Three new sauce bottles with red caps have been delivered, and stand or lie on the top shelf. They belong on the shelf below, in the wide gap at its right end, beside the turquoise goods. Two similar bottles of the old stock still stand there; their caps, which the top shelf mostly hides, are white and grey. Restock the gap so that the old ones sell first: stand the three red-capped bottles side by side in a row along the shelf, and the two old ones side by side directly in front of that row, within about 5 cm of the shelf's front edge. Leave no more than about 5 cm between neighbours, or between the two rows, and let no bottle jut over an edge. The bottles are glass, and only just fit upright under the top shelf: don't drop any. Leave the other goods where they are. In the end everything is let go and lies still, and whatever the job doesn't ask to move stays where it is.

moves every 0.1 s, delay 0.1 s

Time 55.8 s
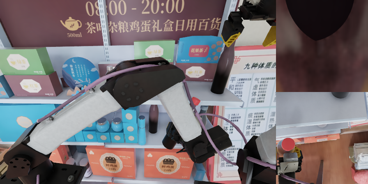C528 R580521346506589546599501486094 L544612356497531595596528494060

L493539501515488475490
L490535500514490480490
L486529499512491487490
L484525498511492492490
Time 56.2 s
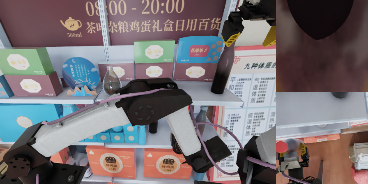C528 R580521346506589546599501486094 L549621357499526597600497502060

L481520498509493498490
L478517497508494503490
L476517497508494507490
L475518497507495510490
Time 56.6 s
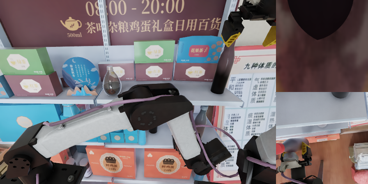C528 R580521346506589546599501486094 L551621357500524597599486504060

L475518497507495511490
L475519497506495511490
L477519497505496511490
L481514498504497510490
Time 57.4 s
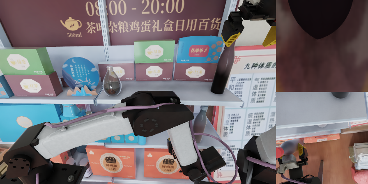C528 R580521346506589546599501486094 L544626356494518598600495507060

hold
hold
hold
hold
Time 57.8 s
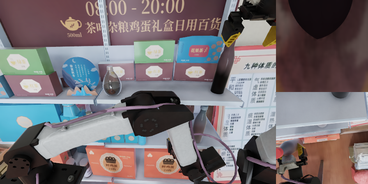C528 R580521346506589546599501486094 L544626356493518598600496507060

L502498500
L502498500
L502498500
L505499508499499497490
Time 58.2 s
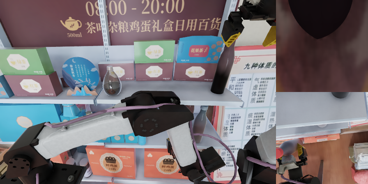C528 R580521346506589546599501486094 L544626356494518598600496507060

L508500517499498494490
L509501529499496491490
L509503539499494489490
L504513538498494492490
L499525532496496497490
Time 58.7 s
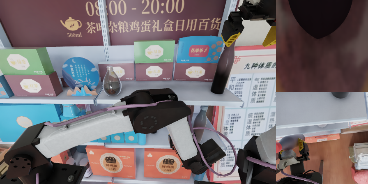C528 R580521346506589546599501486094 L547623365489516598598485513060

L498536514494500502490
L498542501493504505490
L501535496491506508490
L504526498490507508490
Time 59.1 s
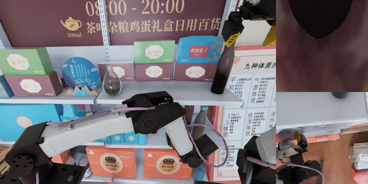C528 R580521346506589546599501486094 L544630369486518597598489516060

L506516503489506508490
L507511506488506508490
L507506509488506508490
L508503511487506508490
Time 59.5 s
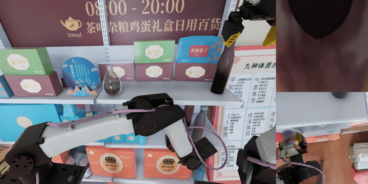C528 R580521346506589546599501486094 L544632368487521597599497514060

L508500515488505506490
L508497519489504505490
L511495528491502502490
L514494536493501499490
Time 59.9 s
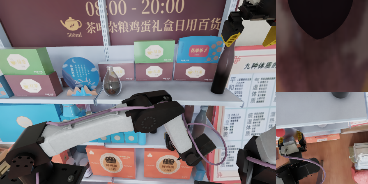C528 R580521346506589546599501486094 L543632372486525596599505513060

L516494546494501496490
L514496551496500495490
L511503551496501496490
L510504552498501496490
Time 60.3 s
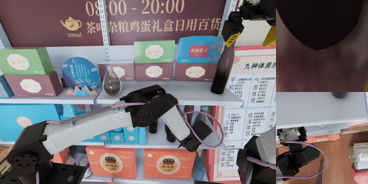C528 R580521346506589546599501486094 L546629386483528595599503516060

L510504546498502495490
L511505540499503494490
L511506530498504494490
L512506523499504493490
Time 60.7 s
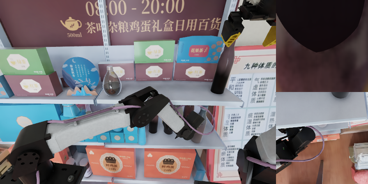C528 R580521346506589546599501486094 L544629398480527594598503520060

L512505514499505493490
L512505509499505494490
L509516503496506496490
L506527500494506498490
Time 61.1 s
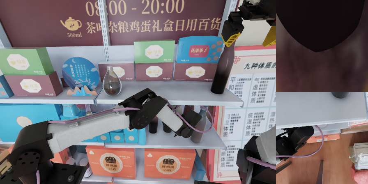C528 R580521346506589546599501486094 L544629400479527594598504520060

L501532498493505500490
L498532497493504502490
L499528498493504502490
L499528498493504501490
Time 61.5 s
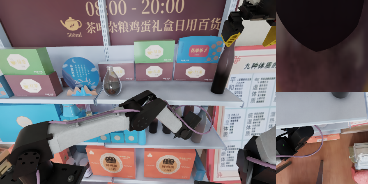C528 R580521346506589546599501486094 L543631400479527594598506520060

L498528498493504501490
L498528497493505501490
L498528497493505501490
L498528497493505501490
L498528497493504501490
L499527497493504501490
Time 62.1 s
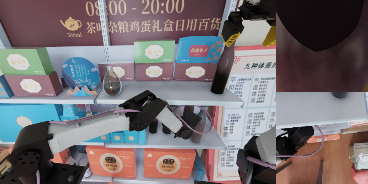C528 R580521346506589546599501486094 L544632400479527594598506520060

L499518499496503500490
L499510500497502500490
L499510500497502500490
L499510500497502500490
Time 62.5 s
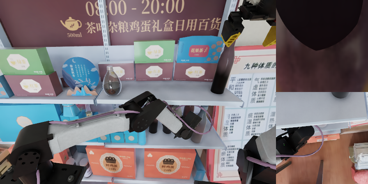C528 R580521346506589546599501486094 L544632400479526594598504521060

L499510500497502500490
L499510500497502500490
L499510500497502500490
L499510500497502500490
L499510499497502501490
L499510499497502501490
L499509498497502502490
L499509498498502502490
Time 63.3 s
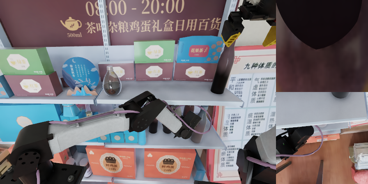C528 R580521346506589546599501486094 L544632401479527594598503521060

L498509497498501502490
L502493500501500499490
L506477502505498497490
L507477500505498497522
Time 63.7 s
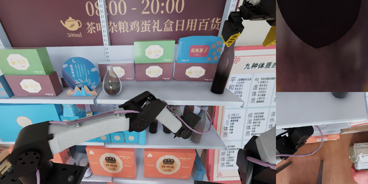C528 R580521346506589546599501486094 L544632401479526594598502521060

L508479498504498497522
L508479494504498497520
L509479490504499497500
L510479479504498498500
